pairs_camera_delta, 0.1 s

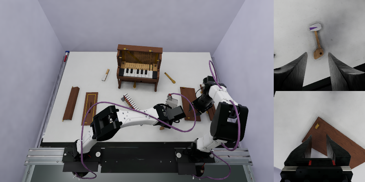R 335 127 983, -2 51 86, -56 -72 41, 34. L 157 177 955, 23 5 97, 91 33 -23, 36. Camera 971, 1 -51 -86

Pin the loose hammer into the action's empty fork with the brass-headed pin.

R: position x=+1 y=-1 z=+0 rotation rx=+0.1 ry=+0.3 rz=-0.4 grip=+1 | L: position x=+2 y=+1 z=+2 rotation rx=+0.8 ry=-5.8 rz=-6.8 grip=+1
